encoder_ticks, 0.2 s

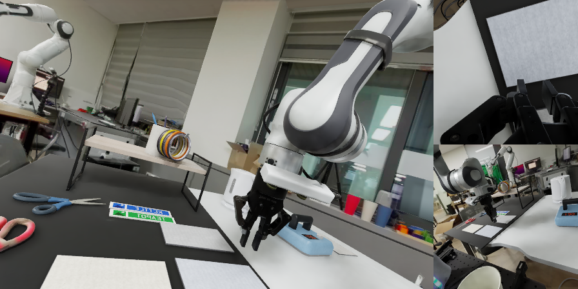R joints -20 10 24 -156 -11 167 35, 403 58 81, 3 2 -100, 35 94 3, 25. Camera 50 397 264, 88 -47 0, -44 -84 30
1822,2166,2326,277,1923,3947,2444,25

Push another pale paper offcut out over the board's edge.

1911,2196,2302,306,1853,3946,2523,25
